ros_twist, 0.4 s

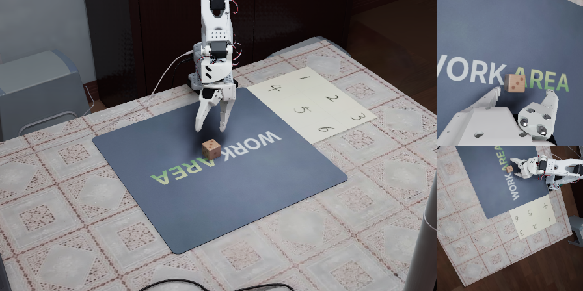R 199 -126 62, 38 -25 -89, 9 -95 30, 58. Camera 1093 -691 855, -66 42 -62, 54 84 0

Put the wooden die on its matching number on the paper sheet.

twist: {linear: {x: 0.010, y: -0.008, z: -0.020}, angular: {x: 0.17, y: -0.02, z: -0.32}}
gripper: {position: 0.058}
